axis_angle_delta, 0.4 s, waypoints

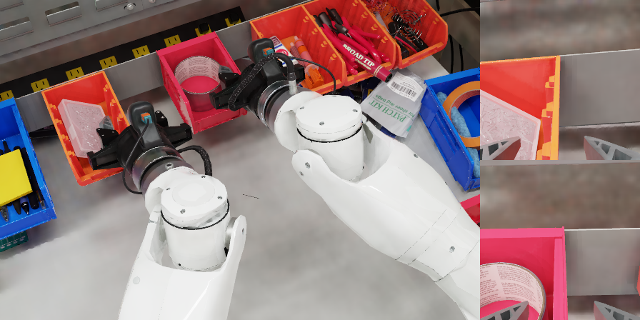R 789 -225 150, 92 0 -38, -1 -100 -2, 35. L 781 -30 138, 94 3 -33, 0 -99 -10, 36. Camera 189 59 845, 52 -25 -82, -44 -90 0

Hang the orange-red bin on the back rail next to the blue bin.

right position: -0.9 0.2 0.6; rotation: 0.76 0.62 0.18 0.3; gripper: 3.6
left position: -0.9 -0.1 0.6; rotation: 0.07 1.00 -0.02 0.1; gripper: 3.6
